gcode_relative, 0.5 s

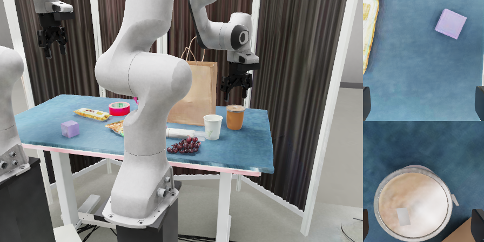R 535 -432 135, -1 -1 -100, -71 70 0, 85. L 334 256 314, 2 -2 -100, -100 -4 -2, 85. Camera -652 -537 504, 89 26 -37, 28 -96 0

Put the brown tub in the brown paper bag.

T1 G91 G1 X0.4 Y-0.3 Z-1.3 A-0.1 B-0.1 C0.0 S84.9
